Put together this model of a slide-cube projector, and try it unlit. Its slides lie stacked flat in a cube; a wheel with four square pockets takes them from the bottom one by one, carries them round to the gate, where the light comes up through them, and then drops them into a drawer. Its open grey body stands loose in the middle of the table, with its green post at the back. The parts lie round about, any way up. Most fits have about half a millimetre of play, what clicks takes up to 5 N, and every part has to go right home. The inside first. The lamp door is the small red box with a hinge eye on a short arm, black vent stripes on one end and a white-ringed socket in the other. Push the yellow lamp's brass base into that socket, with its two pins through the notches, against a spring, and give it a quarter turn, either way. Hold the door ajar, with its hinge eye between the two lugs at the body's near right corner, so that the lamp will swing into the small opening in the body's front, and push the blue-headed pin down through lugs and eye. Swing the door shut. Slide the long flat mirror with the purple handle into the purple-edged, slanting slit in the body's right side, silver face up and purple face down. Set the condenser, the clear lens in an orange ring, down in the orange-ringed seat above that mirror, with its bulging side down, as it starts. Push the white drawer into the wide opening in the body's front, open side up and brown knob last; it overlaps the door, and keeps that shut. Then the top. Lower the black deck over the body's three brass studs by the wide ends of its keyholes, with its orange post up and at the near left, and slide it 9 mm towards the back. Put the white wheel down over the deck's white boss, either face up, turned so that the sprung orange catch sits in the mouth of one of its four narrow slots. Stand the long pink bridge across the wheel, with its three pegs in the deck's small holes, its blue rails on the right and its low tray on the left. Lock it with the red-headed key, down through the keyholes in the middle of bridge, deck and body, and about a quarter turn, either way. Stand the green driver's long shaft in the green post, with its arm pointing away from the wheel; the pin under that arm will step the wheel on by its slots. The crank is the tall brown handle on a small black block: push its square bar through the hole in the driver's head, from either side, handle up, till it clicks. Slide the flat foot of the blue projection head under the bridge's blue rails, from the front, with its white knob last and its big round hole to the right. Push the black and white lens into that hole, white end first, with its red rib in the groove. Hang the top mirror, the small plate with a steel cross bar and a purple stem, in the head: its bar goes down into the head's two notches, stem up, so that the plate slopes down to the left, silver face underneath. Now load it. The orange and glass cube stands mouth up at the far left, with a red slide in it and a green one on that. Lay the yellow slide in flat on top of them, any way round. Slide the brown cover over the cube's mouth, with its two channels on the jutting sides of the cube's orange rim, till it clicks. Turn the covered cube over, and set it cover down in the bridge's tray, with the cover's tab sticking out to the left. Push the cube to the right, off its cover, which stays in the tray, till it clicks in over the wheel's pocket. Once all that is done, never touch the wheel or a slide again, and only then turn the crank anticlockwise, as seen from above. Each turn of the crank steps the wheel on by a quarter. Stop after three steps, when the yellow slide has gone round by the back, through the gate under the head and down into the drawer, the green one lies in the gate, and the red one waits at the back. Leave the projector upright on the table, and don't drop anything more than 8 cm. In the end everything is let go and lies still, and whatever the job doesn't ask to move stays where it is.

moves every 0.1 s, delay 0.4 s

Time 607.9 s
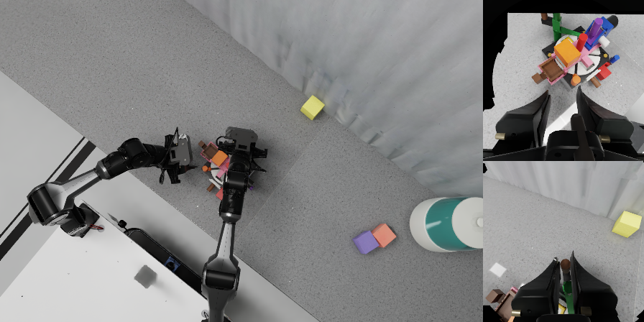C581 R510846330512566574599500484013 L469848308556582509516500401040

R496500499
R496500499
R496500499
R497500500
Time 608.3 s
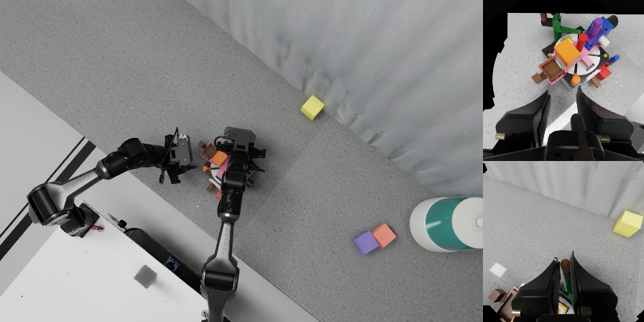C581 R510846330512566574599500484013 L469848308556582509516500401040

hold
hold
hold
R496500498
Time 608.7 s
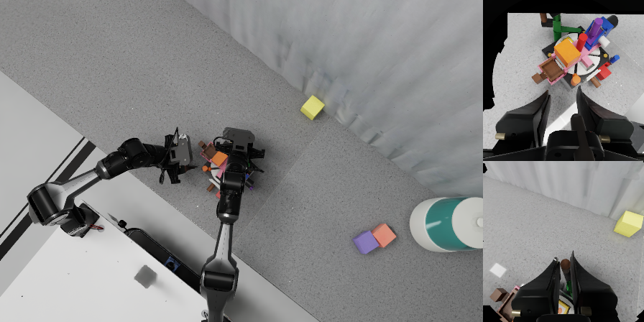C581 R509846329512565575599500484013 L469848308556582509516500401040

R493500495
R491501492
R491501489
R493501487
R495501485
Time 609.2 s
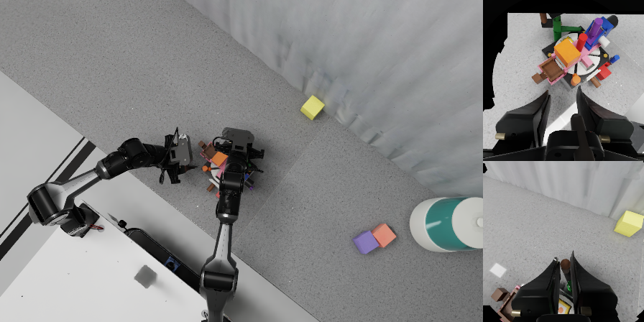C581 R507846329512565575599500484013 L469848308556582509516500401040

R499501484
R503501483
R507501483
R509501483
